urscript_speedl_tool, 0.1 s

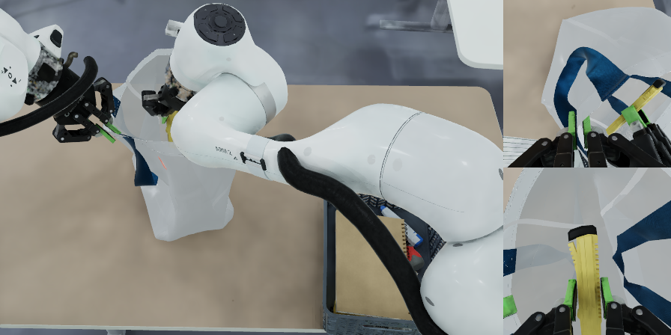R -144 825 677, -31 90 32, 95 26 18, 26. L -254 817 633, 43 90 9, 65 -38 65, 7. Camera 1045, 0 83 56, 100 0 0

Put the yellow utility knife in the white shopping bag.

speedl(in_tool([-0.010, 0.000, 0.015, 0.01, 0.01, -0.03]), a=5) # right
rq_move(255) # right
speedl(in_tool([0.000, 0.000, 0.000, 0.00, 0.00, 0.00]), a=5) # left
rq_move(255) # left
